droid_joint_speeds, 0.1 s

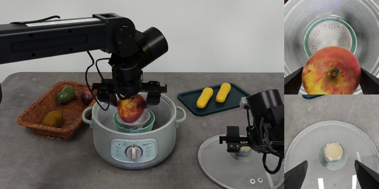R joints 17 35 25 -33 13 16, 231 -287 109, 72 -6 -69, -9 -100 0, 65. L joints -56 104 99 -66 -22 -46, 288 8 192, 48 -3 -88, -10 -99 -2, 70. Camera -331 -7 581, 86 -2 -50, -2 -100 0

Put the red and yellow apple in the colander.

[0.00, 0.00, 0.00, 0.00, 0.00, 0.00, 0.24, 0.03, 0.03, 0.02, 0.03, 0.01, 0.05, 0.67]
